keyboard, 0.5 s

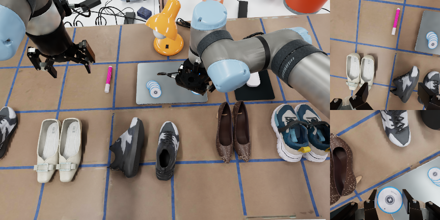R 86 646 373, 0 100 -1, -90 0 44, 48. L -277 489 341, -5 100 -4, 98 6 18, 87. Camera 815, -4 91 42, 100 4 0

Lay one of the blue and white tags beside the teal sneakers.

R> d114 f9 s39 e21 x1
